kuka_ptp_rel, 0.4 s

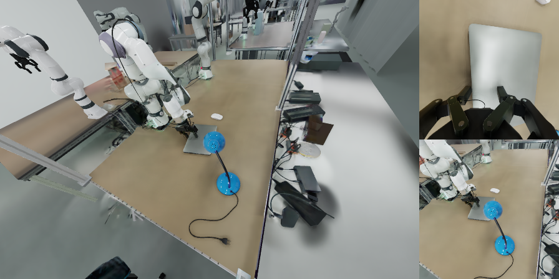R joints -43 10 36 -162 37 183 -148, 391 -78 20, 21 5 -98, 95 22 22, 63. Camera 881 -598 745, -36 56 -75, 90 41 -12

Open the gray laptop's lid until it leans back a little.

PTP_REL {A1 1.63, A2 -4.58, A3 -1.25, A4 -0.20, A5 -1.28, A6 -4.26, A7 2.49}
